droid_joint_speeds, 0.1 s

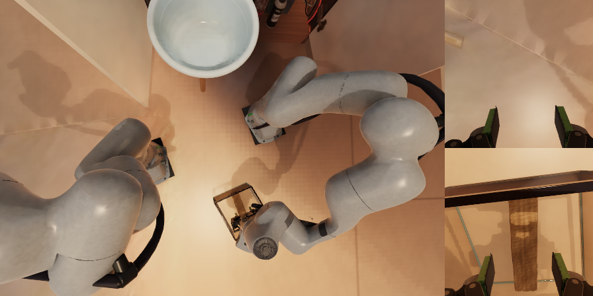R joints 40 -34 108 -135 50 134 -68, -414 -33 87, -1 -2 -100, -1 100 -2, 65. L joints 28 -44 25 -149 22 121 22, 221 644 351, 16 21 -96, 33 -93 -15, 64. Camera -109 41 962, 1 -10 -100, -35 -93 9

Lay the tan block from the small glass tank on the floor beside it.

[-0.10, 0.00, 0.14, -0.02, 0.05, 0.10, -0.02, 0.25, 0.04, 0.14, 0.13, 0.11, 0.04, 0.00, 0.09, 0.30]
